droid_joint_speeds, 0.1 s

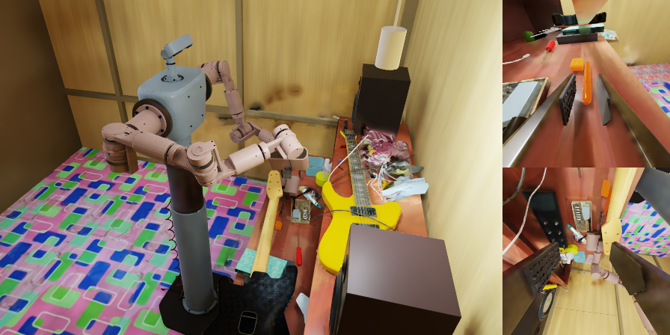R joints -4 81 21 -54 96 81 125, 522 -47 307, 2 52 -85, -99 -13 -11, 62. L joints -106 -89 115 -67 -80 60 95, 452 45 25, 10 -94 -33, -99 -7 -9, 25. Camera 781 -1244 1170, -28 78 -56, 94 34 0

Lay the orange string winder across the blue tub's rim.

[0.00, 0.00, 0.00, 0.00, 0.00, 0.00, 0.00, 0.25, 0.01, -0.02, 0.01, 0.00, 0.02, -0.03, 0.01, 0.71]
